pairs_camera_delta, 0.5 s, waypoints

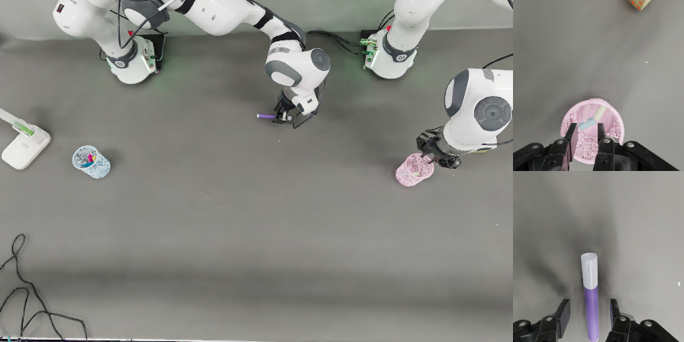R 74 -214 1177, -31 28 91, -11 94 -33, 45. L 537 -41 961, 16 21 96, 70 66 -26, 23. Camera 1057, -4 -34 -94

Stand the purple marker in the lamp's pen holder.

R: position x=+5 y=+5 z=+6 rotation rx=-0.2 ry=+0.2 rz=+0.2 | L: position x=+0 y=+0 z=+0 rotation rx=+0.0 ry=-0.1 rz=+0.0
